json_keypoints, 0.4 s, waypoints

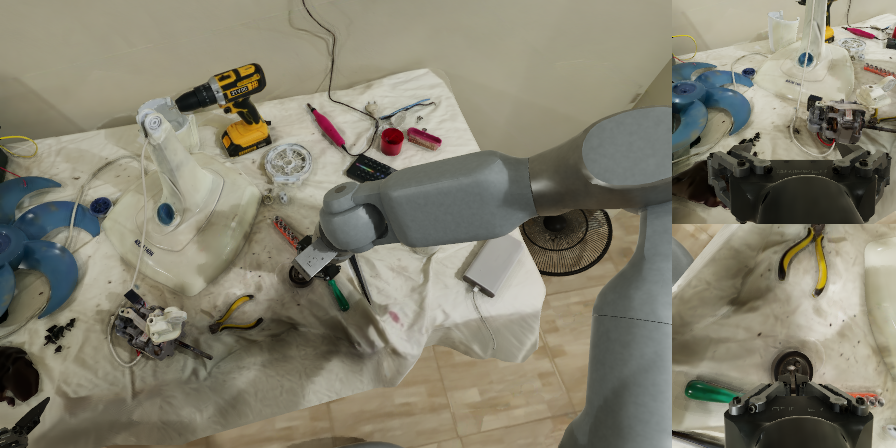R 468 25 25, 19 29 -94, 79 53 32, 6. L 299 475 165, 75 -28 -60, -36 -93 -1, 102. Camera 95 33 846, 50 -10 -86, -19 -98 0
{"right": {"points": [444.7, -9.0, 137.7, 457.6, 18.5, 20.9, 478.0, 32.1, 29.2]}, "left": {"points": [208.5, 509.0, 236.5, 276.7, 418.0, 164.5, 320.5, 531.7, 165.4]}}

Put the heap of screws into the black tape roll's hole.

{"right": {"points": [448.0, -8.8, 139.7, 458.0, 16.3, 21.5, 484.8, 34.4, 32.6]}}
